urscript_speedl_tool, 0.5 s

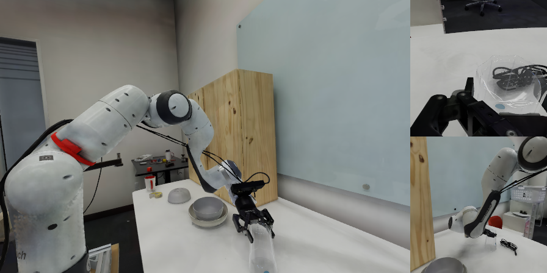R 172 381 536, 19 42 -89, -98 0 -20, 74. Camera 498, 0 5 100, 100 6 0

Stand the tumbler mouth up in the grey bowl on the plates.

speedl(in_tool([0.047, -0.011, -0.029, 0.07, -0.64, -0.23]), a=5)
rq_move(154)
